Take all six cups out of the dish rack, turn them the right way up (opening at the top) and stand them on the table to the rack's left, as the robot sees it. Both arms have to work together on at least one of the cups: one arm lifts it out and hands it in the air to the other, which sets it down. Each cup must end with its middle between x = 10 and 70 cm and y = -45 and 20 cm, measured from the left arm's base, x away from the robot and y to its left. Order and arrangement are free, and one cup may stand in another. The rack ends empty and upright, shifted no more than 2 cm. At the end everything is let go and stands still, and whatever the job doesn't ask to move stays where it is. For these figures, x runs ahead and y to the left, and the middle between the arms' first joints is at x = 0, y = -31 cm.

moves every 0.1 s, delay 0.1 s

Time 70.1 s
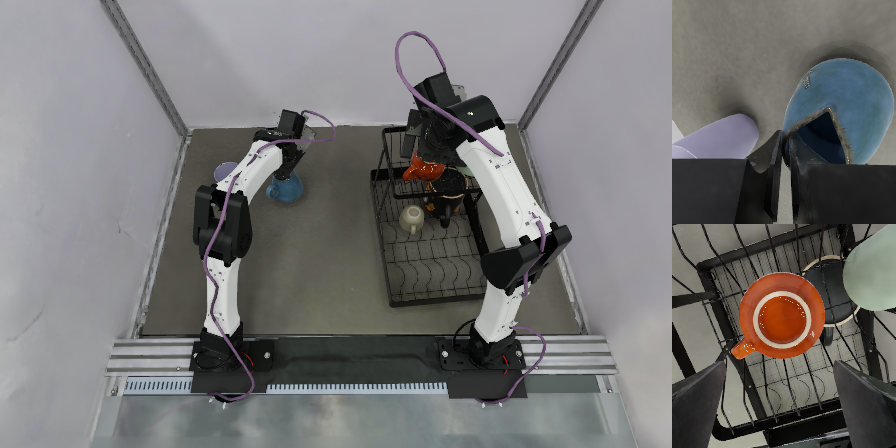C561 R549670386512582556598500479084 L449718414482584551579543456004

L501497502
L501497502
L501497502
R500498499 L501497502
L501497502
L501497502
L501497502
L501498502
L501498502
L501497502
L501498502
L500498502
R500507506 L501501502
R501516513499499502500 L501505503502501500497
R501523517 L500508502
R500525519 L500511501501501500497
R496518515500498503500 L500513499
R493515514501498503500 L499515496
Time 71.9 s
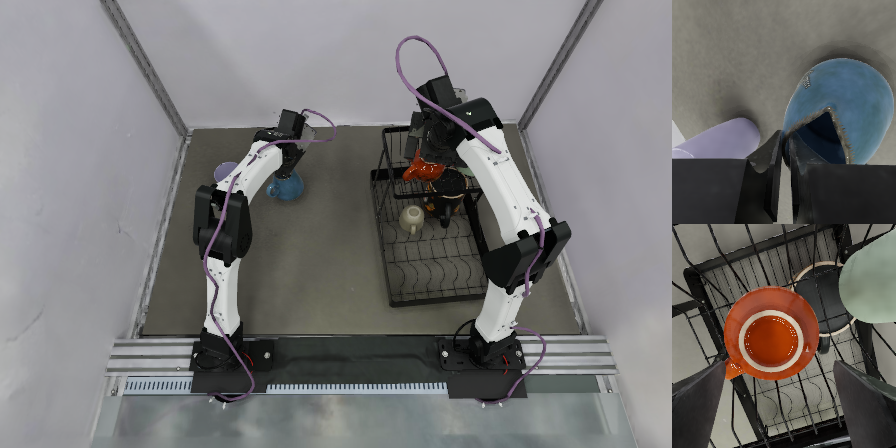C561 R552675389513583555598499478084 L450718415483583553579544457004

R493515513501498503500 L498516496
R494518512 L498517495498501501497
R495517511 L498516495497501501497
R495512509 L498513496
R496511508 L498512496
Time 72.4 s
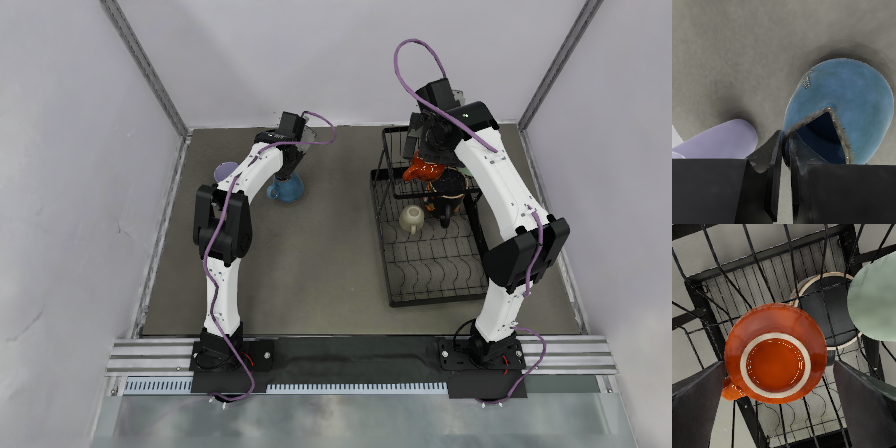C561 R551678392512582556598500479084 L450719415483583553579544456004

R498511508500500501500 L498512495
R499513508 L498512494
R500513508 L498512494497501501497
R499513507 L498510494
R498511505 L499508496
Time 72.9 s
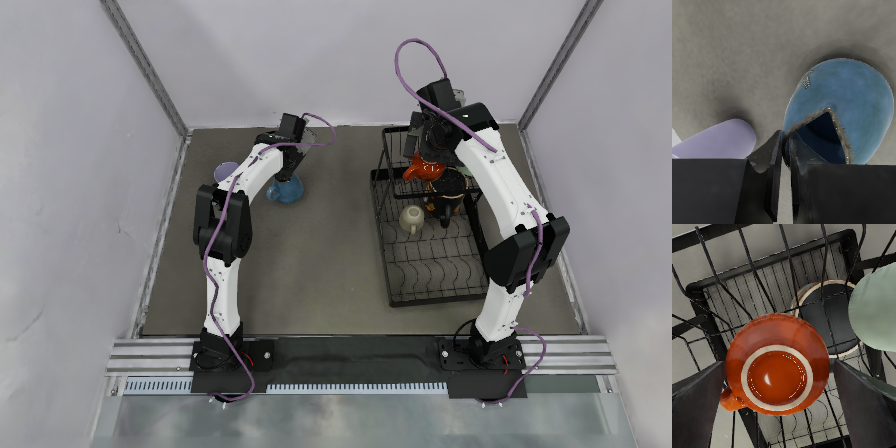C561 R552679394512581557598501478084 L449720415483584552578544456004

R497511504 L499507496
R497511503 L499507496
R497511503 L499507496
R497511503 L499506497
R496509503 L500503499
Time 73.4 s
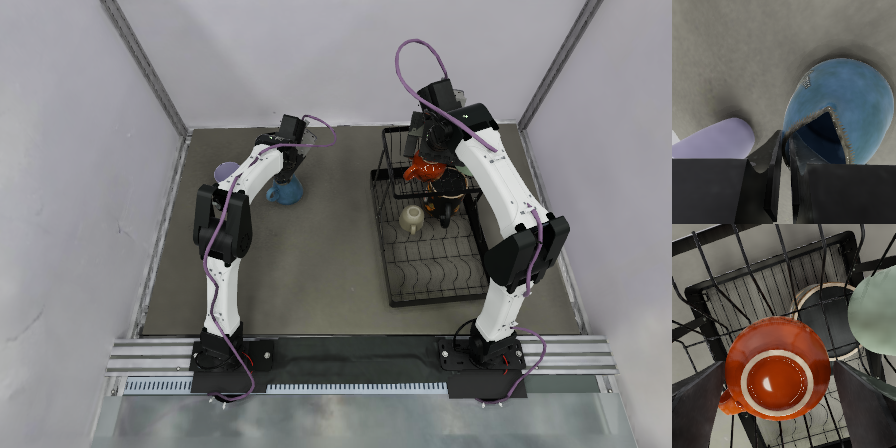C561 R552680395512581557598501478084 L449722414482584551578544455004

R497506502
R497503501
hold
R499498499
R499498499
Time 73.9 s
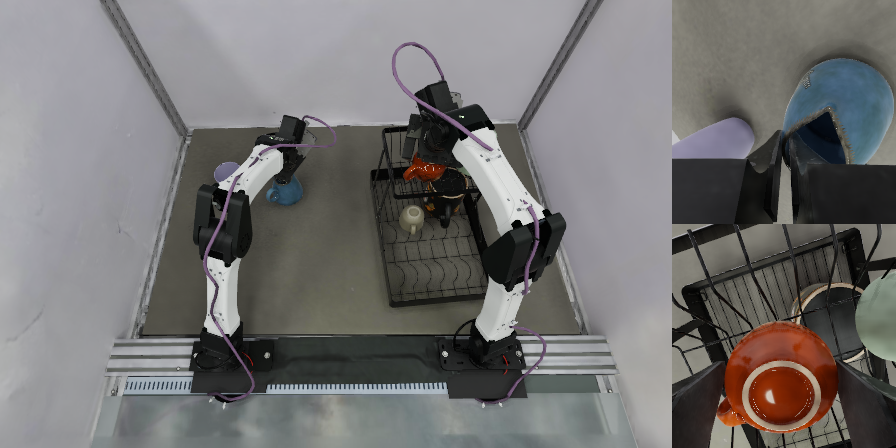C561 R552683396512582556598500479084 L449722414482584551578544455004

R499498499 L500502500
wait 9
R500499500500500500460 L500500500500500500527
R500499500500500500460 L500498500500500500527
R501498500500500500460 L499498500500500501523
R501498500500500500460 L498499497
R501489501500500500460 L501489495
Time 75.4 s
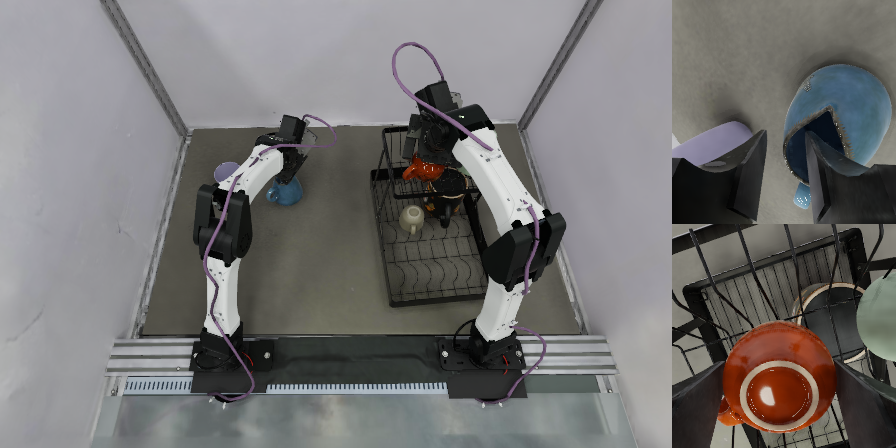C561 R552683396511582556598501479081 L450722415483584552578544455030

R501480501 L503480493498499501500
R502474504 L505473491
R502475505 L508465490499498500500
R504483503 L510460489
R505490502497500498490 L510458485
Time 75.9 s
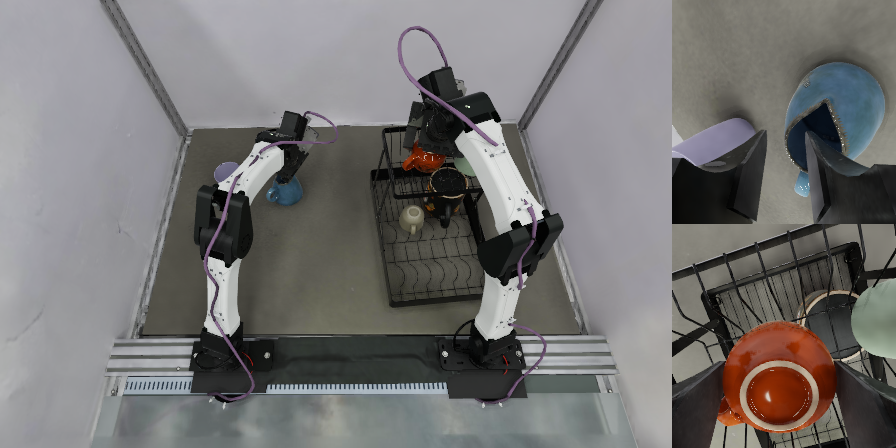C561 R551674397509581558598504479081 L451718414484584552578543454030

R505493501497500498490 L510458486502497492500
R505492501497500498490 L510460487505496485500
R504489501498500499490 L508460486507495478500
R504488500499500501490 L509457485509495474500
R501488494498500507490 L507457489510494471500
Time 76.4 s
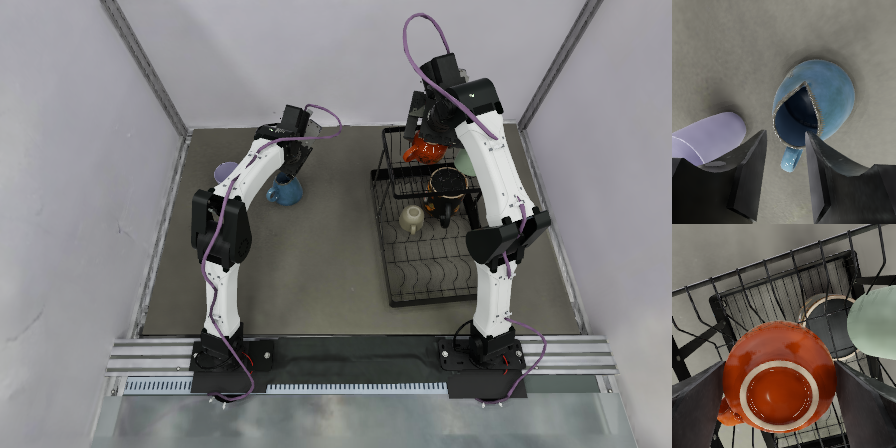C561 R550669399509581558598505479081 L456710411492584553583535456030

R499488489497500512490 L507459492511494471500
R491484489498500518490 L509462493510495470500
R483482489499499522490 L511465492510496470500
R472480493501498525490 L512464493510496470500
R465478497502498526490 L512462493510496470500
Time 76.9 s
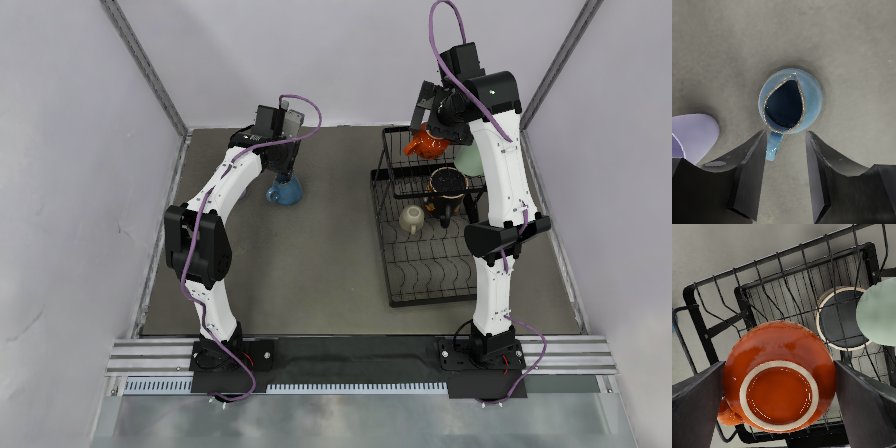C561 R550662397497581559596518480081 L457703408511579561592514465030

R459473497503497528490 L512460494511497470500
R455467498505497529490 L512459493511497469500
R452472498502497529490 L511459492511498469500
R450478499500496528490 L511458493511498469500
R445480501499495528490 L511457493511498469500
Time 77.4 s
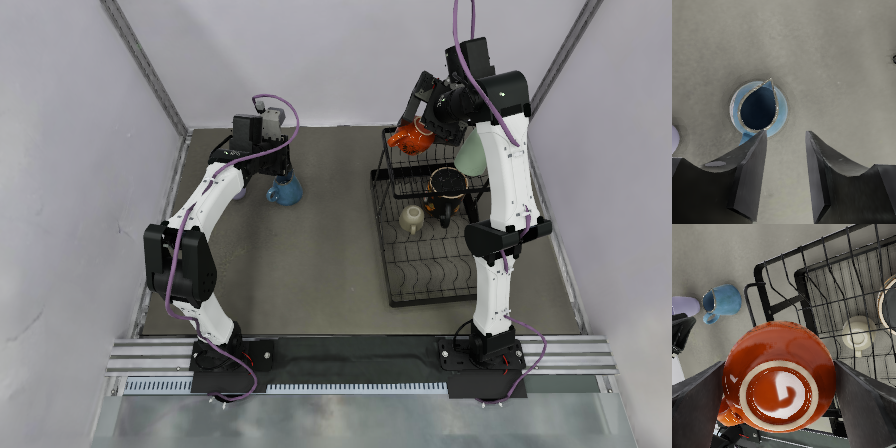C561 R538655394471576558587547483081 L459696404532565569594484471030

R442481503499495529490 L510456493511499469500
R441485506497495529490 L510455492511499469500
R441488508496495529490 L509454491511500469500
R441494509495494528490 L508453490511500470500
R441500506492493527490 L507453489511501470500
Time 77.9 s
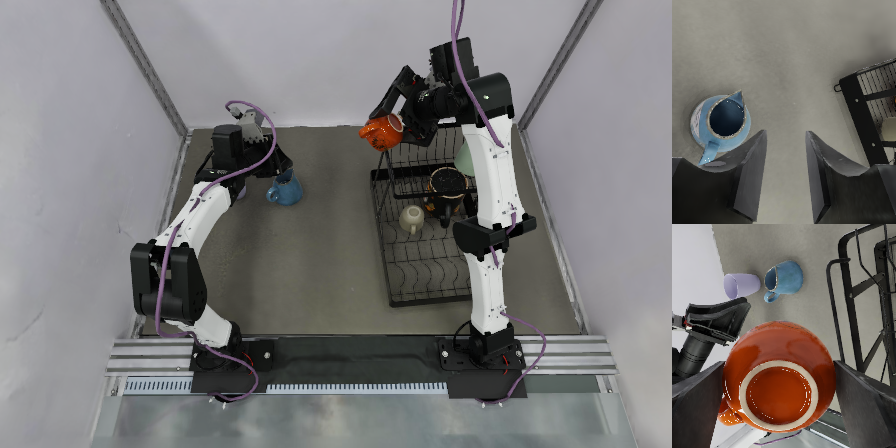C561 R520651394447567553571569484081 L460688402547545576586456473030

R456500501493494520490 L506459492510501477500
R455496502494494521490 L505459491510501477500
R453494504496494523490 L505458490510501477500
R461492505498495520490 L503464490508502481500
R455497505496494522490 L501460489508502479500
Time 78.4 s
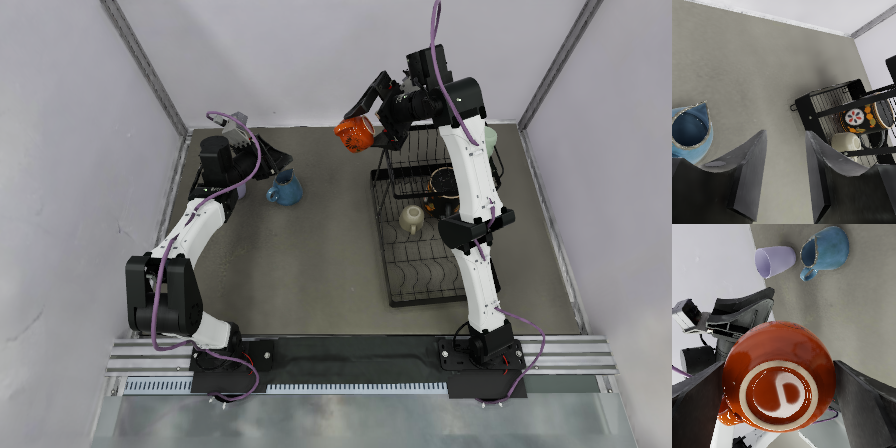C561 R505655395433562540558578477081 L461681399555525580572437471030

R453498504495494523490 L501457488509502478500
R462494503498495521490 L501465488508502482500
R461495502498495521490 L501464487508502482500
R464494500498495520490 L500463488508502483500
R465493500499496521490 L499465487507501483500
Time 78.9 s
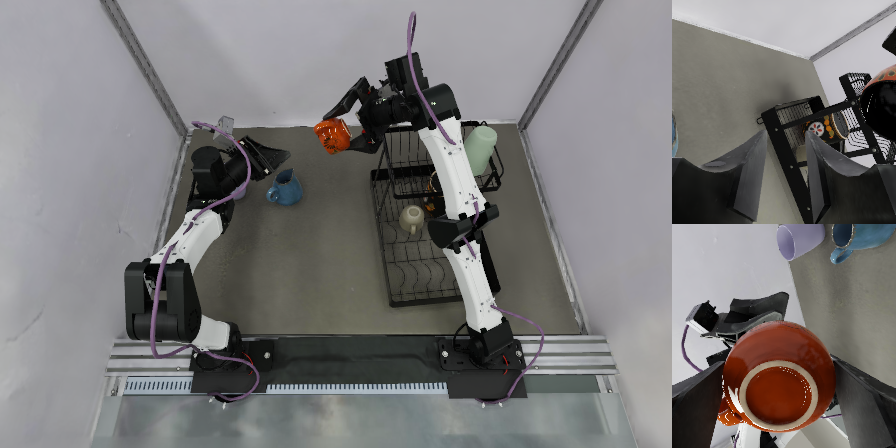C561 R493659397422555531547583471081 L461674397558508581557425467030

R471493499500497518490 L498469489506501486500
R474494498500497517490 L499471490506501488500
R478493498501498516490 L498474491505501489500
R479493498501498516490 L498478491505501490500
R480495497501498515490 L498480492504500491500
